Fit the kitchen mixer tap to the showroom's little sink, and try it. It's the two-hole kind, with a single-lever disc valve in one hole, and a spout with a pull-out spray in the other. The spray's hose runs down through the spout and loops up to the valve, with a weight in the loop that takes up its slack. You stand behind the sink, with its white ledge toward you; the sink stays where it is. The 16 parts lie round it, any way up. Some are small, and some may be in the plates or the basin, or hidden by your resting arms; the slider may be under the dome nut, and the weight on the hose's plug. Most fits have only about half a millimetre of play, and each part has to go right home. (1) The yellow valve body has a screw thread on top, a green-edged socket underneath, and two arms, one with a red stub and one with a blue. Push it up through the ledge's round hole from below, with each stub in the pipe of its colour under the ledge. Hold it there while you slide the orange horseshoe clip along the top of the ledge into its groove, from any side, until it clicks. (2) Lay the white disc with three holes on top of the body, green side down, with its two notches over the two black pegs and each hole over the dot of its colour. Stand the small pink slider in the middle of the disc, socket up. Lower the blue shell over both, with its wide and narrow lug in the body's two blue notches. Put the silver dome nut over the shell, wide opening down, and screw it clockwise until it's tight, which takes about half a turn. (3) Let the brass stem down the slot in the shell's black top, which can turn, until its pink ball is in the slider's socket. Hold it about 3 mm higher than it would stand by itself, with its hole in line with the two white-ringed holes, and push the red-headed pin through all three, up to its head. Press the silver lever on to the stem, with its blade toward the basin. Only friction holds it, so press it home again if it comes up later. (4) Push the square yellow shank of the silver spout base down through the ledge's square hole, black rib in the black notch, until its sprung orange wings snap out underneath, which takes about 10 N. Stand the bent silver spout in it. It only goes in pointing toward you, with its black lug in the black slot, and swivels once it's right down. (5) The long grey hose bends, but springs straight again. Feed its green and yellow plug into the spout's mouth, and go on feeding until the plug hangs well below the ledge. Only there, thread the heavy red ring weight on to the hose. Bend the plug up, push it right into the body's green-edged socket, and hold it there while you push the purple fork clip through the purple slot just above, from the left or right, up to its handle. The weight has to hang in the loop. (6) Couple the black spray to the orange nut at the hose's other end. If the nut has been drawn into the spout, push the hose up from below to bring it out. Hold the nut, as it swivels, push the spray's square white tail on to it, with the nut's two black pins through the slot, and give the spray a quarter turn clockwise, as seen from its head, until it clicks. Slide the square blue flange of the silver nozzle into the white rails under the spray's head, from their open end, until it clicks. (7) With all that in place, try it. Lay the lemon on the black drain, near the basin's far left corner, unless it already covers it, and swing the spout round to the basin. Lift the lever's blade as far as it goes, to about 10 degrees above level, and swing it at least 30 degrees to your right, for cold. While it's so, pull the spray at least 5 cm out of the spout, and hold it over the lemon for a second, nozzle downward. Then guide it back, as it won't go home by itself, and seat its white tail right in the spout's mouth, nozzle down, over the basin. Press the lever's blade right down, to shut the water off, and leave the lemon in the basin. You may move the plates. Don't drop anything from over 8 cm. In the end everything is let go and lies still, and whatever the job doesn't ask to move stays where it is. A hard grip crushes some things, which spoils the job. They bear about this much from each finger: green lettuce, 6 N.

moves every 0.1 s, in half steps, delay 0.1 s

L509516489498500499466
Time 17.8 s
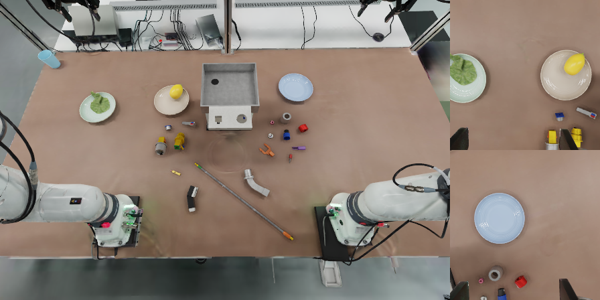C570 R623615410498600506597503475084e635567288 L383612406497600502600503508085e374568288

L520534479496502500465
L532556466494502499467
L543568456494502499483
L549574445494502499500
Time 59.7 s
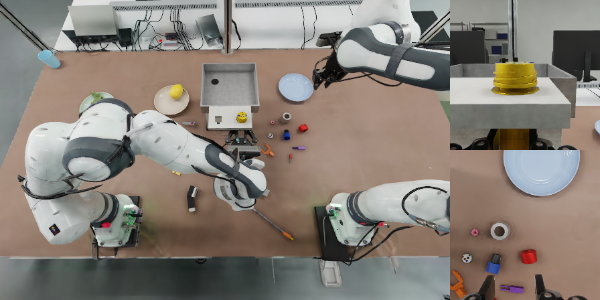C570 R596662377500600502598499520040e631564264 L516682349499502600600501501026e431598294

R462558435502478504500
R470546445502482504500
R468548444501482503500
R468552444501480503500
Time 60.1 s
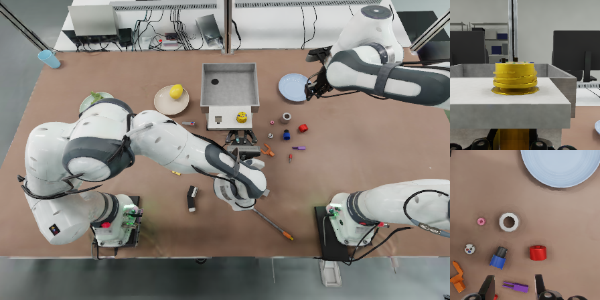C570 R591670371500600502596499528040e631564262 L516682349499502600600501501026e431598294

R463558438501478503500
R470548449502482504500
R469550446500482504500
R467554445500482504500
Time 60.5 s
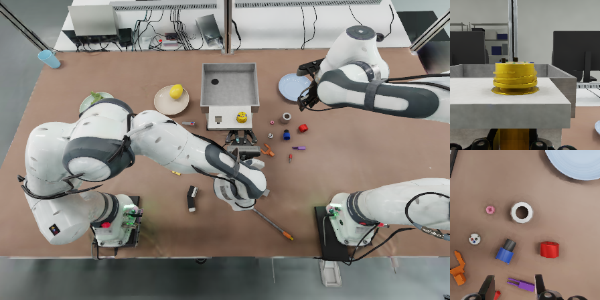C570 R586678364501600502593499536040e630564262 L516682349499502600600501501026e431598294

R463560441500478504500
R469550451501482503500
R467554450501482503500
R464560451500482504500
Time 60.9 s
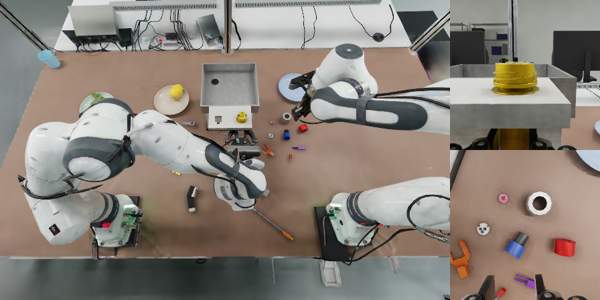C570 R581686357501600502590499544040e630564261 L516682349499502600600501501026e431598294

R459570448498478503500
R466560456498482503500
R465562453496482502500
R463564452496480502500
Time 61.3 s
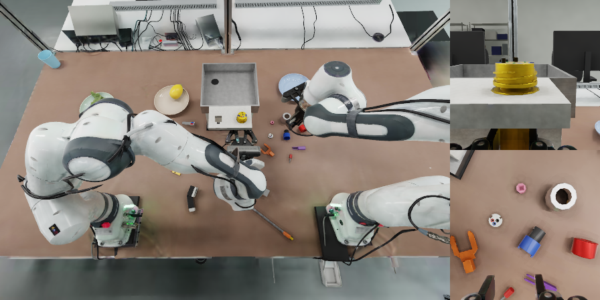C570 R576695349501600502585498552040e628564263 L516682349499502600600501501026e431598294

R459570448498478503500
R466558456499482502500
R467562454499482502500
R468564453497482501500
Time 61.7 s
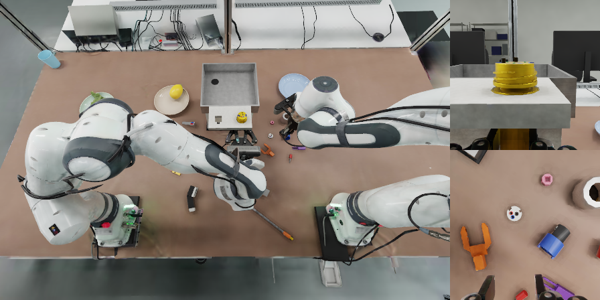C570 R570704343500600501581499559040e626564268 L516682349499502600600501501026e431598294

R473556460498482499500
R474556461498482499500
R478552466501484498500
R485542475501488498500
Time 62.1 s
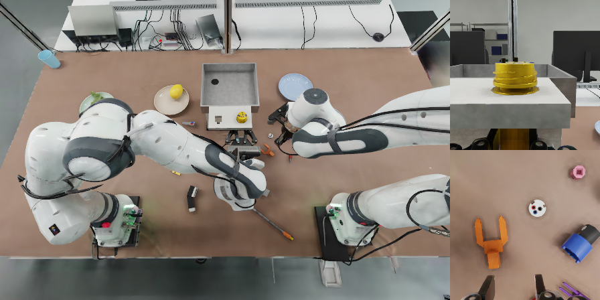C570 R565711337500600500575500566040e623565273 L516682349499502600600501501026e431598294

R487538476501490498500
R488532477501492498500
R491526480
R491524480
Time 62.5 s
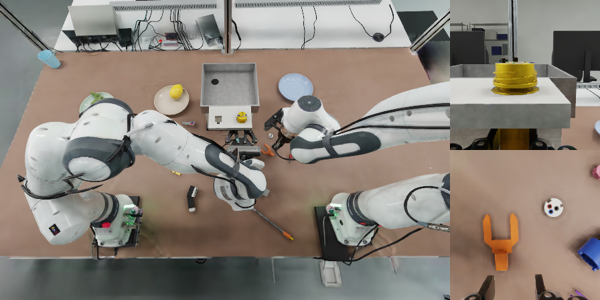C570 R563716334500600500572500570040e622566277 L516682349499502600600501501026e431598294

R492522481503496499500
R495518485
R496518484
R496518484501498498500
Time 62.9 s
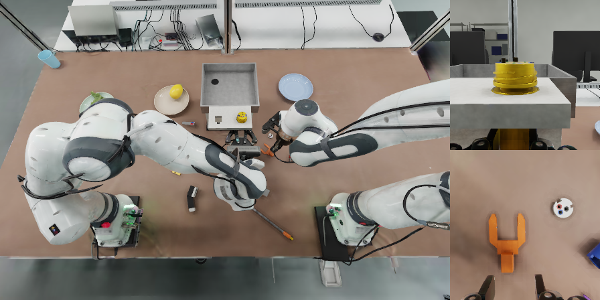C570 R561718332500600500570500571040e620567279 L516682349499502600600501501026e431598294

R498516485
R497516486501498498500
R496514488
R496512488
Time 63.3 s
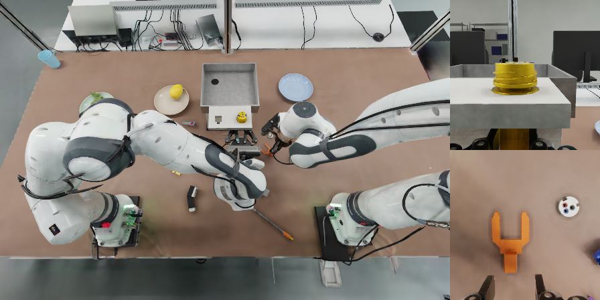C570 R561720331500600500569500572040e620567281 L516682349499502600600501501026e431598294

R497512489
R496510491502498501500
R498508492
R500508493
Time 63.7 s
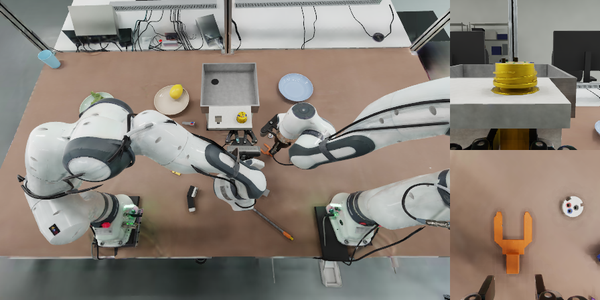C570 R560721330500600500569500572040e619567281 L516682349499502600600501501026e431598294

R502506492
R502506492
R502506492
R502506492
R502506492
R502506492
R502506492
R501504494
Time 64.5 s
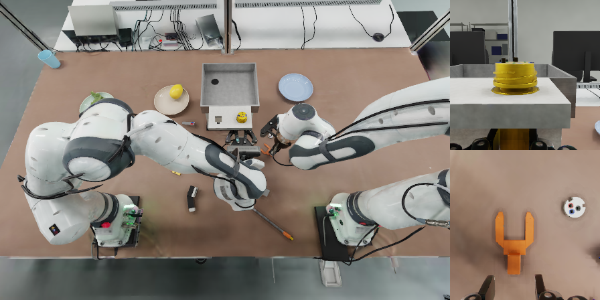C570 R560721330500600500568500573040e619568282 L516682349499502600600501501026e431598294

hold
hold
hold
hold
